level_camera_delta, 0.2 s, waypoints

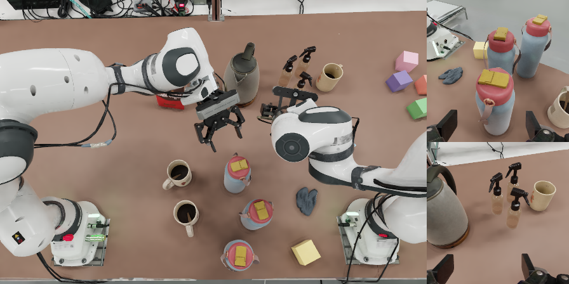R 221 797 426, 17 73 66, 97 -1 -23, 86. L 27 778 292, 35 67 -65, -88 0 -48, 85. Camera 1036, -2 93 36, 100 2 0

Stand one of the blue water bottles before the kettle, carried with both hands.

R495476458494487502500 L500500500500500500501
